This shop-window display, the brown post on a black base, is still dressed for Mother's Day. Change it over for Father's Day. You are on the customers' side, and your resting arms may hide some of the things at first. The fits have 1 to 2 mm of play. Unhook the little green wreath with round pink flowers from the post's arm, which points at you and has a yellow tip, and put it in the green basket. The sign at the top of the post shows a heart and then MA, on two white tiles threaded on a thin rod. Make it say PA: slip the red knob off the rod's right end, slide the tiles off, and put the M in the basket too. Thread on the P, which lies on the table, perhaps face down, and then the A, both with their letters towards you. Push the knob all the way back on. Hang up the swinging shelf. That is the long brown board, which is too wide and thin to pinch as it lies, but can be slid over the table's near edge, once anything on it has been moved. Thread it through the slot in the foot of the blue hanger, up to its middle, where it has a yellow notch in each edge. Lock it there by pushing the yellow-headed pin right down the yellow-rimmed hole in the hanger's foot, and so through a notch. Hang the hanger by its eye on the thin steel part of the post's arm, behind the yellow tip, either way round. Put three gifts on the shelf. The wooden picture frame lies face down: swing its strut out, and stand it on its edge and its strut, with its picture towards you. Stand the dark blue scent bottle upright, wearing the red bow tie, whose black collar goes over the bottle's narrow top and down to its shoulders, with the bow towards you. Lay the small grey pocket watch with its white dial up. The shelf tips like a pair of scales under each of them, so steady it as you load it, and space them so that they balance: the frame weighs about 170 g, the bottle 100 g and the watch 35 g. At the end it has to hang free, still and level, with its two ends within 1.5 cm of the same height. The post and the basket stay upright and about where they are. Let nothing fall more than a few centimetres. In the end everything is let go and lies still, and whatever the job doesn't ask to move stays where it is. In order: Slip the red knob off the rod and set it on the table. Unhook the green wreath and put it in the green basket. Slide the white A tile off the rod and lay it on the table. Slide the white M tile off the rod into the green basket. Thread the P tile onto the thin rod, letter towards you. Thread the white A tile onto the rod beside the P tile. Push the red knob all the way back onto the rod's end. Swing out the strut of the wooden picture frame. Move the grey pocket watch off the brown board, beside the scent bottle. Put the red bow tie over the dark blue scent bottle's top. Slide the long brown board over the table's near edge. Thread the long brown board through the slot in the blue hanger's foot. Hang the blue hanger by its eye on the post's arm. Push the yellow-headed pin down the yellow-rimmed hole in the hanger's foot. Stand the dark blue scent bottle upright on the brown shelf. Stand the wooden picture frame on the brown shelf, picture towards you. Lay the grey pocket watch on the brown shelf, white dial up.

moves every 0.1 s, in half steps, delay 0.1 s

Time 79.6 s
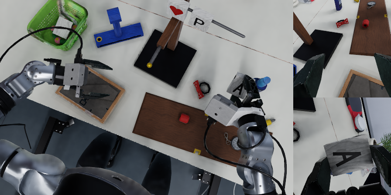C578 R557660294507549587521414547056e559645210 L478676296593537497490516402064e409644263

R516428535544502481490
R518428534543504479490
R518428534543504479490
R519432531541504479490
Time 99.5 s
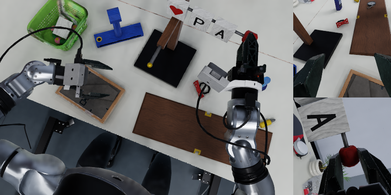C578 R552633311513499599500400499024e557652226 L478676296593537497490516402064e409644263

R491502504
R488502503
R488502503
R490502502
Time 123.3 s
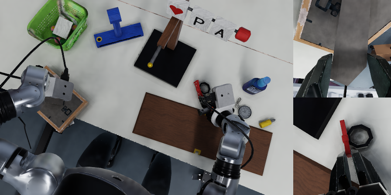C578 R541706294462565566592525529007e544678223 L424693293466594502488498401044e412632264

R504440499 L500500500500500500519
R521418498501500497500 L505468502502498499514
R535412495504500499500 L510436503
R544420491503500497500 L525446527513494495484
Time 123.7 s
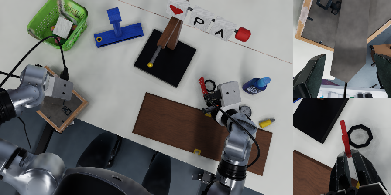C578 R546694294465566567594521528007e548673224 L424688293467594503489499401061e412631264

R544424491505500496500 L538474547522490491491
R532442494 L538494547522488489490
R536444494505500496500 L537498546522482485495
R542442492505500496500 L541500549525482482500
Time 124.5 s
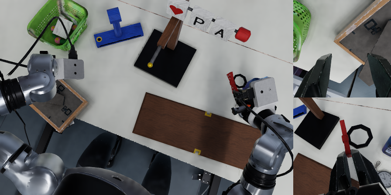C578 R560673292471564571595511530007e555660225 L436687307478595522506523403046e418629270

R560472500502506488500 L534494536524484478500
R572480504500510485500 L536494537525484475500
R569484505499510487500 L532496533519486477500
R552508501498508490500 L537494533523484476500
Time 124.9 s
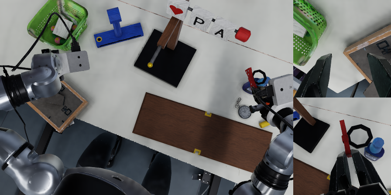C578 R570668293478565573596503526007e556654226 L440688312486594531518533407046e419632273

R539530502497506493500 L541494538526480473500
R526524501498504494500 L544496536528476467500
R515512500 L547490537529476465500
R508502499 L546490536528476463500
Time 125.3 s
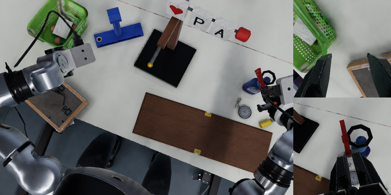C578 R574672293481567572597501525007e556654227 L445689317493591542532541415046e420635274

R504498500 L548490535528476463500
R504498500 L547490533527474464500
R504498500 L547490531527474464500
R503498501 L544490530526474462500
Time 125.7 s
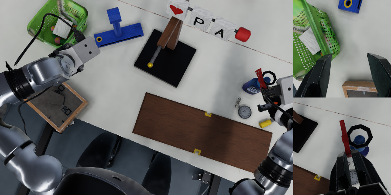C578 R575672293482567572597500524007e556654227 L452690322503583556554546429046e420639275

L541490529526474462500
L543488528526472462500
L544488526527472464500
L544486524525472464500e507538508
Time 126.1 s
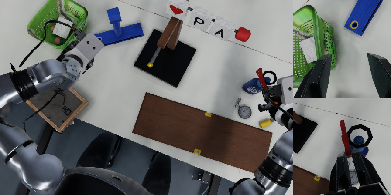C578 R575672293482567572597500524007e556654227 L458691327507573568572543446046e420643276

L543484522525472464500e510542509
L543478526526472462500
L541472529528470463500
L540478525527470464500
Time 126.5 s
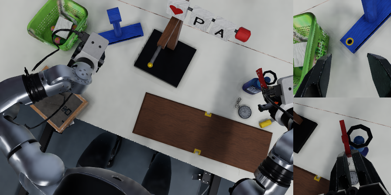C578 R575672293482567572597500524007e556654227 L465691329508563577587534464046e423650278

L537478524525468466500
L534476525525468466500
L534476525525466466500
L529478525524468469500
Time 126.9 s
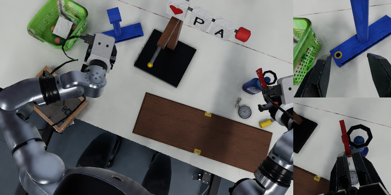C578 R575672293482567572597500524006e556654227 L472691332504552585596521483046e428657280

L526478522521470472500e540542504
L516478519517474478500e533534502
L513478516515480483500
L511476517514482486500
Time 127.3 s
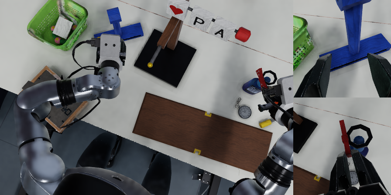C578 R575672293482567572597500524006e556654227 L476689334497544590600510499046e434664280

L513482512512484487500
L513482512512486487500
L513480512514486486500
L511482511511490489500
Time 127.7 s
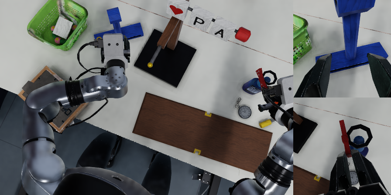C578 R575672293482567572597500524006e556654227 L479689335492540591600504507046e438666280

L507482508508494493500
L502484506505498496500
L504484505
L504486505
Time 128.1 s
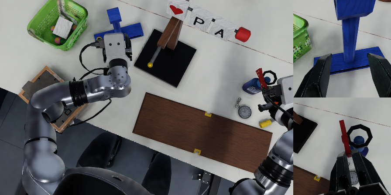C578 R575672293482567572597500524006e556654227 L479689336490539592599502510046e440667281

L504486505
L503490503
L501492502
L501494502
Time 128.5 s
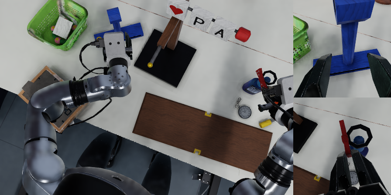C578 R575672293482567572597500524006e556654227 L479687336490538592599501510046e440667281

hold
hold
hold
hold
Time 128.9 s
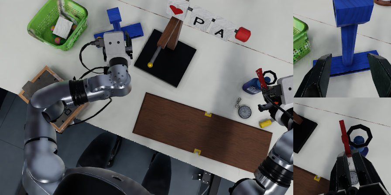C578 R575672293482567572597500524006e556654227 L479687336491538592600501510046e440667281

R501504497501498502500
R501508497501498504500
R501512497500496504500
R501512497500494506500
R500524500500494504500
